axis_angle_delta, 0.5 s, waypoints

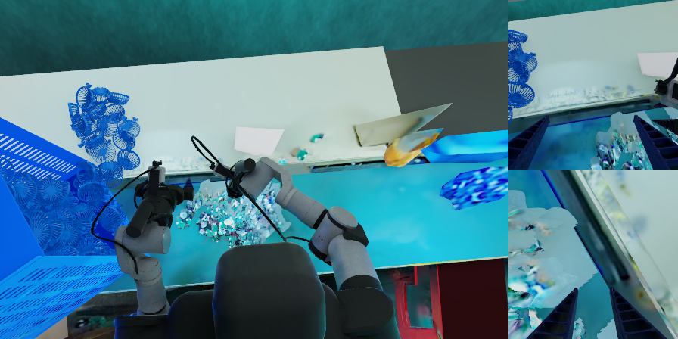R 472 47 34, 29 38 -88, 87 -49 8, 40. L 440 225 226, 80 -12 -59, -16 -99 -2, 103. Camera 78 -14 1220, 35 -2 -94, -9 -100 -1

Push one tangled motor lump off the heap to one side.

right position: -0.4 1.9 -0.3; rotation: -0.22 -0.25 0.94 15.1; gripper: 4.0
